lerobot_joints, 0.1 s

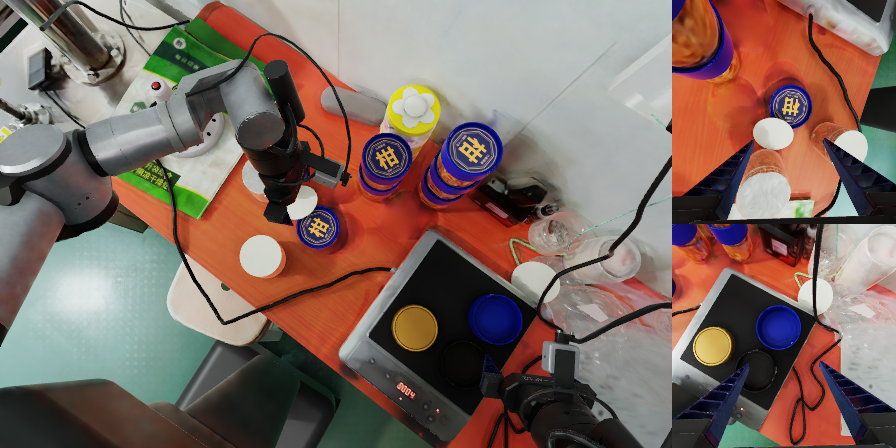R joints -2 -58 -13 -111 -67 79 -103, 367 -389 152, 43 20 -88, 42 -91 0, 103. L joints -66 39 -50 -65 85 82 130, 421 104 103, -13 -34 -93, -95 -23 22, 103. Camera 293 -59 885, 16 10 -98, 52 -85 0
{"right_j1.pos": -2.3, "right_j2.pos": -58.2, "right_j3.pos": -13.4, "right_j4.pos": -111.2, "right_j5.pos": -67.0, "right_j6.pos": 79.4, "right_j7.pos": -103.2, "right_grip.pos": 100, "left_j1.pos": -65.5, "left_j2.pos": 39.2, "left_j3.pos": -50.4, "left_j4.pos": -65.0, "left_j5.pos": 84.9, "left_j6.pos": 82.3, "left_j7.pos": 130.2, "left_grip.pos": 99}

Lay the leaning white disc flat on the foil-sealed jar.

{"right_j1.pos": -2.3, "right_j2.pos": -58.2, "right_j3.pos": -13.4, "right_j4.pos": -111.2, "right_j5.pos": -67.0, "right_j6.pos": 79.4, "right_j7.pos": -103.2, "right_grip.pos": 100, "left_j1.pos": -67.1, "left_j2.pos": 36.6, "left_j3.pos": -51.1, "left_j4.pos": -56.0, "left_j5.pos": 85.1, "left_j6.pos": 83.0, "left_j7.pos": 136.2, "left_grip.pos": 100}
